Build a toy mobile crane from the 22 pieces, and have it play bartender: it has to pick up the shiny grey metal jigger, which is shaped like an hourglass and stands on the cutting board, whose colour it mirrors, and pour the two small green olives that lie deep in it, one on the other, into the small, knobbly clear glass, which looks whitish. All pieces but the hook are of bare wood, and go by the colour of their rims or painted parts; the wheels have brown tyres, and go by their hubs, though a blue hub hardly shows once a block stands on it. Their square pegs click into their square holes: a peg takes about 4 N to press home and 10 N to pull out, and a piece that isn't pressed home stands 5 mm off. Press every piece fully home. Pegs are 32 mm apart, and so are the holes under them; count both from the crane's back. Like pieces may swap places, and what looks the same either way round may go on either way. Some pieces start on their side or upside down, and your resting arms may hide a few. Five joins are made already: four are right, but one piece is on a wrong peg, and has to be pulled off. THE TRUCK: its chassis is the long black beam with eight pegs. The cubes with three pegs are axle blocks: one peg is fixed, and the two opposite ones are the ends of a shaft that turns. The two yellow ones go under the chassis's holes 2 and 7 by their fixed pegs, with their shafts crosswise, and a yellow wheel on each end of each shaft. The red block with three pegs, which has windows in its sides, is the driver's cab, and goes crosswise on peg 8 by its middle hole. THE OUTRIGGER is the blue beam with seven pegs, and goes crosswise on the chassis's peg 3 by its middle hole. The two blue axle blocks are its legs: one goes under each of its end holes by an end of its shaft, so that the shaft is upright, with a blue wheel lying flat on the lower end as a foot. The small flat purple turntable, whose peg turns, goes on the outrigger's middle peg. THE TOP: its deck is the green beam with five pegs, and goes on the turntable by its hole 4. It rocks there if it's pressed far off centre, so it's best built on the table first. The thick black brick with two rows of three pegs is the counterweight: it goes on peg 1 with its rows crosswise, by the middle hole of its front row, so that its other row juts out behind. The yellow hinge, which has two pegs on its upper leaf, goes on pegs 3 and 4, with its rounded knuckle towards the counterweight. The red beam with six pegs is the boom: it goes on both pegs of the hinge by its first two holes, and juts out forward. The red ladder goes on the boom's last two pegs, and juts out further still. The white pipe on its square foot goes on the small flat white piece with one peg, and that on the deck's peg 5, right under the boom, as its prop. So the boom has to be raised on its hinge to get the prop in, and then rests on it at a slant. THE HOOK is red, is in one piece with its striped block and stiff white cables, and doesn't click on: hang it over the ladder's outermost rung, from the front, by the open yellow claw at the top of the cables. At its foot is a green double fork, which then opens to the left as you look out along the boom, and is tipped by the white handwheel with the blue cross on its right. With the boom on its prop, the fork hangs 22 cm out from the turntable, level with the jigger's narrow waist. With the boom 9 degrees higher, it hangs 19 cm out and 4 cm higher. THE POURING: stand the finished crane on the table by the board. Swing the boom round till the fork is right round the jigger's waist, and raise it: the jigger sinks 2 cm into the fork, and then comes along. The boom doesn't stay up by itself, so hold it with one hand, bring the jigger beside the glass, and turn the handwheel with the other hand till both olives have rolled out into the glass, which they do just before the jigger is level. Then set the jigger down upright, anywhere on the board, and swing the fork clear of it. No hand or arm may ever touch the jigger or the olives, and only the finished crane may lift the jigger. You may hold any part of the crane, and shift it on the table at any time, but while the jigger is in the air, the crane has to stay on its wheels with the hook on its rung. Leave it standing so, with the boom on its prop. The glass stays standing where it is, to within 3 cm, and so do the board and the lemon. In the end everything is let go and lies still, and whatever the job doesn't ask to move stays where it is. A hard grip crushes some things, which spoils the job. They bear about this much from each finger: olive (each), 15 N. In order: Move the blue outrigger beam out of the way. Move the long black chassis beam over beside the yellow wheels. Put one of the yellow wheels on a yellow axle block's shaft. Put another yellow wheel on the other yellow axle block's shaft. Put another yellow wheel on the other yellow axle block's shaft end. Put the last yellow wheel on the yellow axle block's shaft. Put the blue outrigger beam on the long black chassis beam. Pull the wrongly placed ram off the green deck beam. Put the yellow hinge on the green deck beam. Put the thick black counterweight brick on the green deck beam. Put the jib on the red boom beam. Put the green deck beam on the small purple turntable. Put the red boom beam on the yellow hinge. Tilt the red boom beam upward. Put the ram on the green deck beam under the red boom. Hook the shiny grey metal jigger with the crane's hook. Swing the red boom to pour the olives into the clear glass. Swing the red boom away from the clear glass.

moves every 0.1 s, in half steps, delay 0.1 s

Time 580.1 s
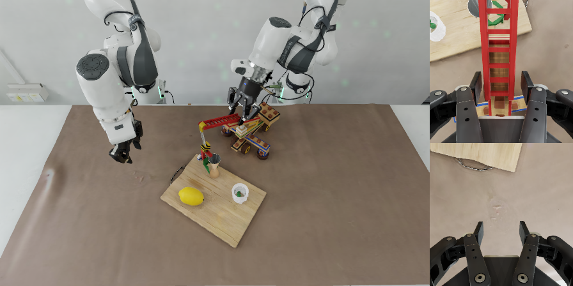C554 R438675361500600501466501406056e419592479 L523677399469591473436501577050e617587503

L480528482
L482522484
L484518486
L484514486
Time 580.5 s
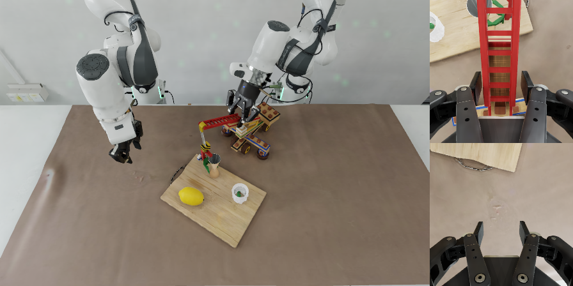C554 R438675361500600501466501406056e419592479 L522679399469591473436501577050e615587502

L484512486
L484512486
L486512488
L488506488500500500460
L490502490500500500460
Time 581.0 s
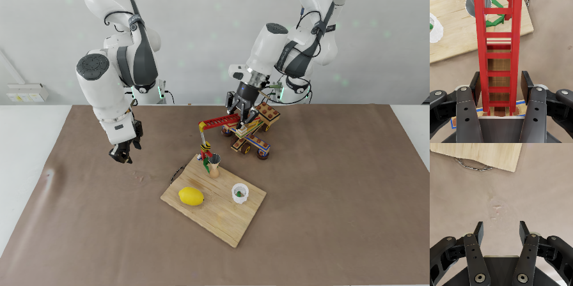C554 R438675361500600501466501406056e419592479 L521681398469591473436502577041e614588501

L496496492500500500460
L500496496502500500467
L502496500502500500468
L504496502502500500468
